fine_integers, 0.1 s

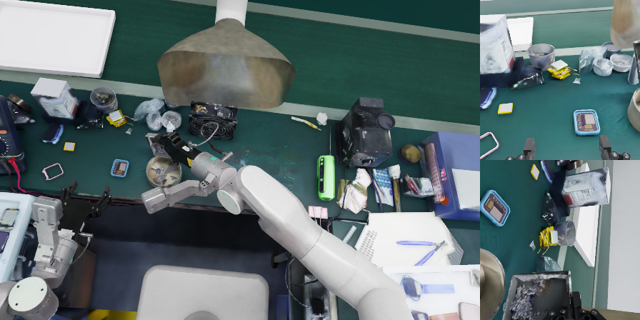R 468 143 129, 53 75 -40, 39 20 90, 2. L 348 297 69, 94 -7 -34, -7 -100 0, 70. Camera 148 15 847, 37 -8 -93, 6 -99 11
46772,14273,12945,9841,22465,15738,224,34778,29725,6883,25339,-927,17812,6971

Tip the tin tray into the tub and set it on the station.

45374,14532,12584,8032,21881,15544,0,34772,29725,6867,25331,-930,17814,6994
